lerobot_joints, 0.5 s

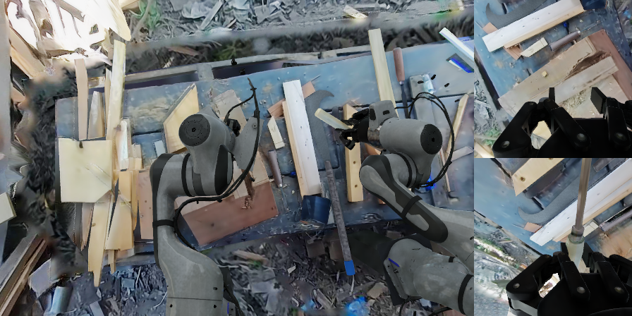R joints -15 -9 31 -140 32 151 -52, 527 -210 246, 30 29 -91, -67 74 1, 29. L joints -22 6 3 -102 -15 107 -77, 543 141 338, -9 -22 -97, -88 47 -3, 60. Camera 450 156 1424, 6 -1 -100, -26 -97 0
{"right_j1.pos": -14.5, "right_j2.pos": -9.0, "right_j3.pos": 31.0, "right_j4.pos": -139.6, "right_j5.pos": 32.5, "right_j6.pos": 150.6, "right_j7.pos": -52.5, "right_grip.pos": 33, "left_j1.pos": -21.8, "left_j2.pos": 6.0, "left_j3.pos": 3.3, "left_j4.pos": -102.1, "left_j5.pos": -15.0, "left_j6.pos": 107.0, "left_j7.pos": -76.7, "left_grip.pos": 68}

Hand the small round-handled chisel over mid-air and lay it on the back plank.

{"right_j1.pos": -21.9, "right_j2.pos": 6.7, "right_j3.pos": 26.3, "right_j4.pos": -130.3, "right_j5.pos": 3.7, "right_j6.pos": 159.7, "right_j7.pos": -15.0, "right_grip.pos": 0, "left_j1.pos": -18.8, "left_j2.pos": -1.0, "left_j3.pos": 5.7, "left_j4.pos": -109.2, "left_j5.pos": -14.0, "left_j6.pos": 105.1, "left_j7.pos": -71.6, "left_grip.pos": 68}
